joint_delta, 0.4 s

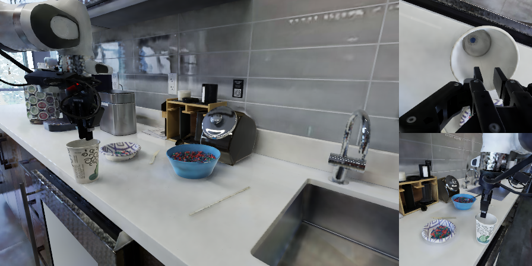R joints 6 -20 12 -147 5 128 6, 400 131 134, 1 1 -100, -13 99 0, 21. Camera 31 -448 308, 85 47 -26, 49 -87 2

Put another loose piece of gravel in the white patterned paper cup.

R449527474559481461529501
